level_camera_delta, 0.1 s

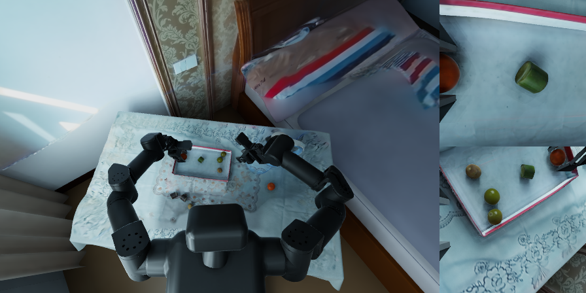R 104 1079 445, -40 86 31, 61 0 79, 40. L -224 1200 488, 34 94 -5, -13 0 -99, 48. Camera 1221, -1 91 42, 100 1 0

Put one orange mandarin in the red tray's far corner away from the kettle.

R500500500500500500501 L500500500500500500504
